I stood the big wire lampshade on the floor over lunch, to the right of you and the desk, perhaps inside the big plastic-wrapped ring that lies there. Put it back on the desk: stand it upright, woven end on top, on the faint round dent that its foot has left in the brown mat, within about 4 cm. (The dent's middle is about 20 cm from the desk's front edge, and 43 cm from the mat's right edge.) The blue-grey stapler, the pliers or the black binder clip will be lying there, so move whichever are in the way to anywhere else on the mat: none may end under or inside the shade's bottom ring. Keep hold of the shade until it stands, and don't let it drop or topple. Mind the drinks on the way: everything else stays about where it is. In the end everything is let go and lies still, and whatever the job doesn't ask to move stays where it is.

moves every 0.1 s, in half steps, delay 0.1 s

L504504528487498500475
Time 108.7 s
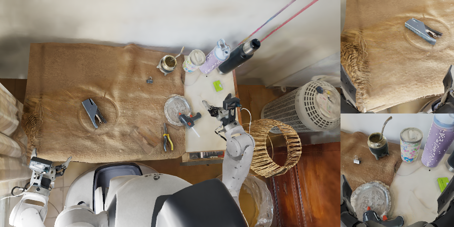C569 R633760334468527591595503532127e652778206 L470782271522527594597500477126e487740145

L507508559477498501476
L516494563480502502485
L518498564480500502500
L521504569478496504500
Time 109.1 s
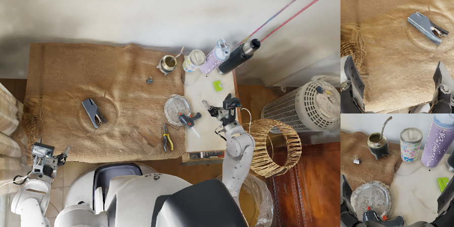C569 R633760334468527591595503532127e652778206 L470784281520543588598497480102e480746151

L524500564482498503500
L531502562483496501500
L533510562479490500500
L534506559483492501500
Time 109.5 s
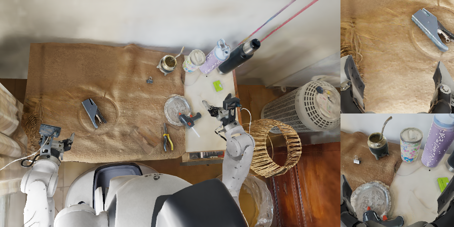C569 R633760334468527591595503532127e652778206 L474787293514558580599496486102e470757164

L539510556485490502500
L541520557481484500500
L546516549485488500500
L549516546487486500500
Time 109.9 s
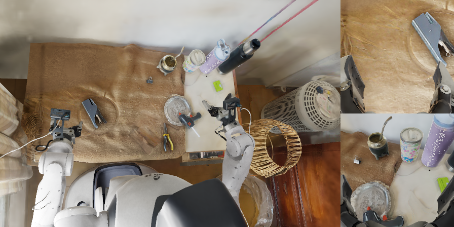C569 R633760334468527591595503532127e652778206 L480791303504569573600496498102e468767182

L552526543485480500500
L553520539488486498500
L555524533490484499500
L551526530492478500500
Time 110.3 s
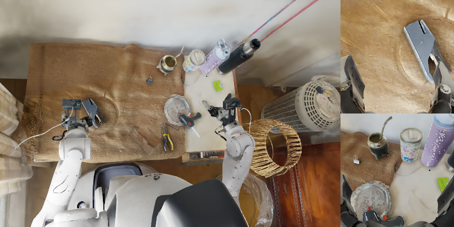C569 R633760334468527591595503532127e652778206 L488796311494575565599497512102e472774198

L555526525490484497500e534514559
L533514516494492498500e514506538
L524510511498492501500
L524514509496488501500
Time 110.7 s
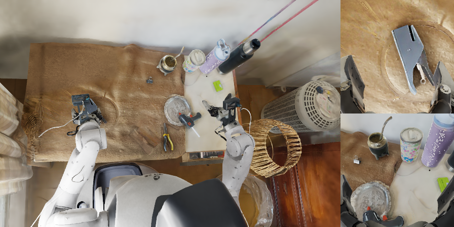C569 R633760334468527591595503532127e652778206 L496800315487578561597498524102e478776208

L529516509496490501500
L521512506498492501500
L520510504
L515508505498496499500
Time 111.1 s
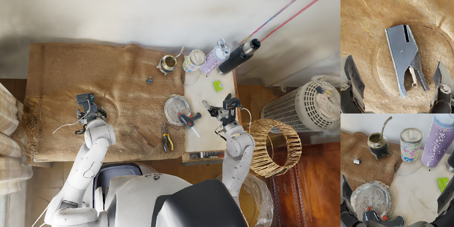C569 R633760334468527591595503532127e652778206 L500802316482580558595499530102e483777212

L511506505498494499500e541506504
L513506504498494499500e546506501
L512510502496494499500
L508510500
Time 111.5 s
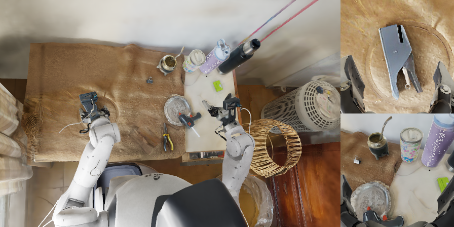C569 R633760334468527591595503532127e652778206 L503803317480580556594500534102e489778213

L504502501e521502498
L502500501e520502496
hold
hold
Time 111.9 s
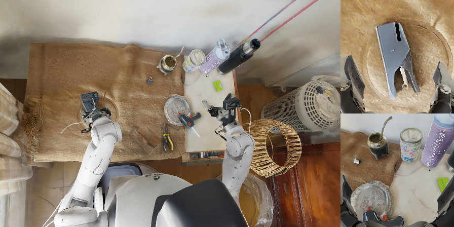C569 R633760334468527591595503532127e652778206 L504804317480581555594500534102e492778213

hold
L498522501
L498538501
L499542496
L499524496e526502485
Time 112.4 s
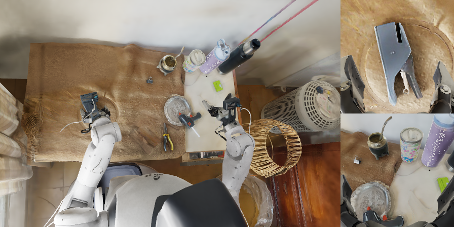C569 R633760334468527591595503532127e652778206 L503808318479580556594500534102e493778211

L501520498e529502486
L502520499
L499522498
L501518498
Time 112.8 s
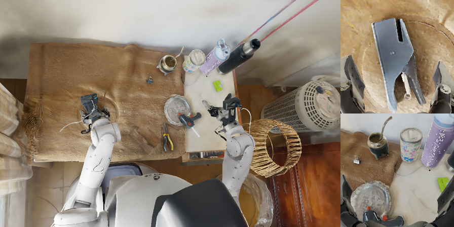C569 R633760334468527591595503532127e652778206 L503812318479581556594500535102e496779209

L501516498
L502514499500498500500e517500493
L502514501e521500492
L502514499
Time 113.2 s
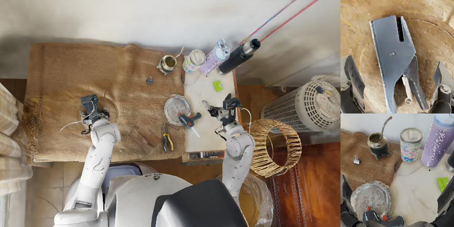C569 R633760334468527591595503532127e652778206 L503815318479580556594500535102e497779208

L499508498
hold
hold
hold
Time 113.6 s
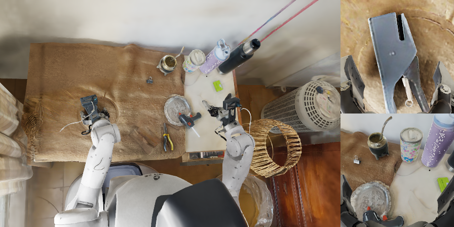C569 R633760334468527591595503532127e652778206 L503817318478581555593501535102e498779208

L502500501500500500460
L502500501500500500460
L500500500500500500460
L502502499500500500460
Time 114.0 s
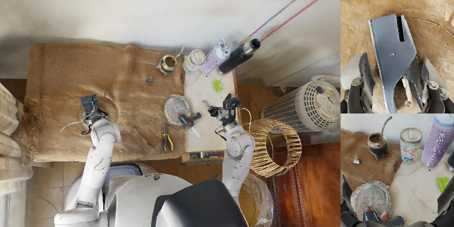C569 R633760334468527591595503532127e652778206 L503816318478580556593501536066e499779208

L502504499498500499460
L501504498498500499460
L501504498500500500460
L486468485500506500490
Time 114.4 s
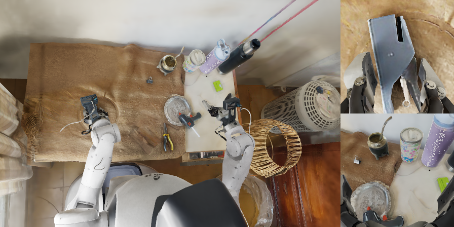C569 R633760334468527591595503532127e652778206 L503816318478580556593501536062e498779207

L471434470498510499490
L447442467504510501460
L440470465506512502460e471494445
L435492453501512502472e472490435
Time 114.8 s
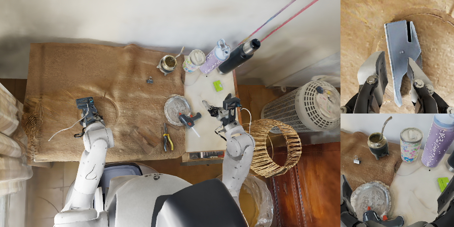C569 R633760334468527591595503532127e652778206 L498809312484581556596500528021e493778203

L500500500500500500486
L500500500500500500500
L507494498501506496500
L482492497
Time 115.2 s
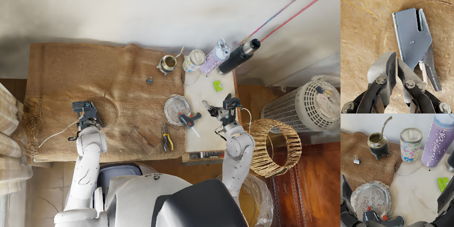C569 R633760334468527591595503532127e652778206 L495810308487582555597499524000e492778199

L494492505
L497492503
L497492503
L514478517513502504540
L531468528523502507540
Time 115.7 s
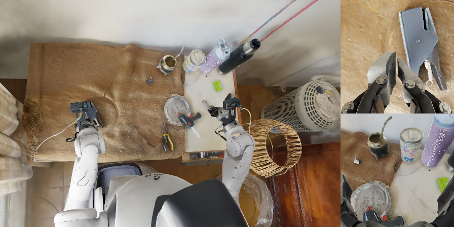C569 R633760334468527591595503532127e652778206 L494809308486581557597500524005e492778198

L548468529524504505540
L549468530524504505540
L530482518513502504540
L516498503502502501540
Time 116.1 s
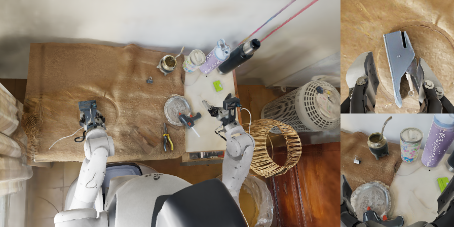C569 R633760334468527591595503532127e652778206 L501802314483570570597501523065e494778197

L502500499500500500528
L502498501500500500514
hold
hold
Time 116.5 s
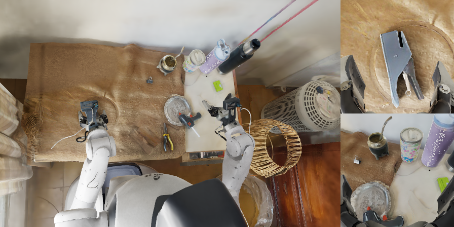C569 R633760334468527591595503532127e652778206 L502802314483570570597501523101e494778196

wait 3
L502522501
L502538501
L504546495
L501528496
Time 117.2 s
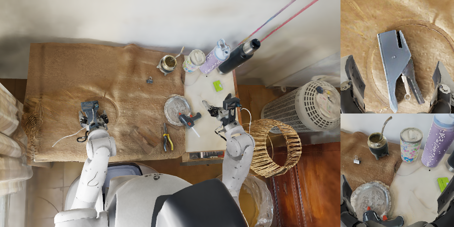C569 R633760334468527591595503532127e652778206 L502806315483569570597501523101e495778196

L501524496499502498500
L502522499
L497524497
L497520497
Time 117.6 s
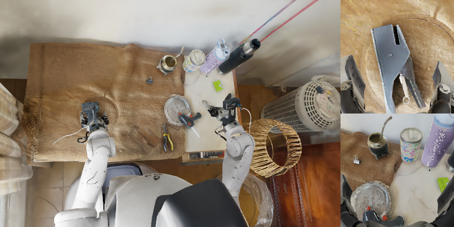C569 R633760334468527591595503532127e652778206 L503811315485569570598500521101e495777195

L497518497
L498518499
L498518499
L496516499
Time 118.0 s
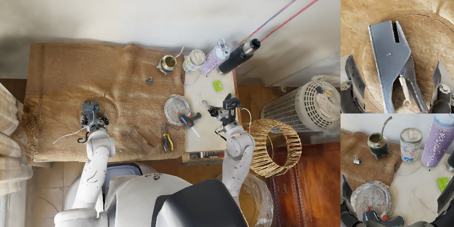C569 R633760334468527591595503532127e652778206 L503814315485569570598500521101e495777194

L497510497
L497506497
L498504499
L498504499
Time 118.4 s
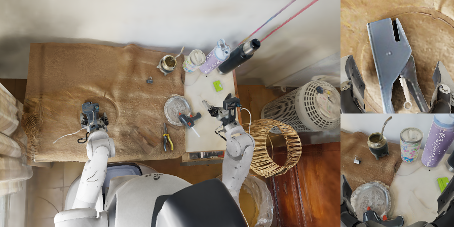C569 R633760334468527591595503532127e652778206 L503815314485570570598500521101e495777194

hold
hold
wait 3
L500500500498500499460
L500500500498500499460
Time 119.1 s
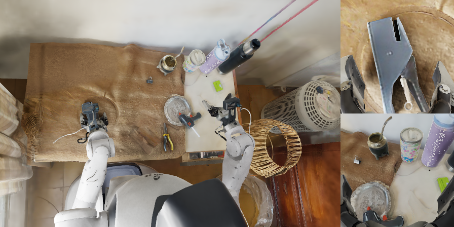C569 R633760334468527591595503532127e652778206 L503816314485570570598500522094e495777194

L500500500500500500460
L501502498498500499460
L501504496498500499460
L501504496498500499460
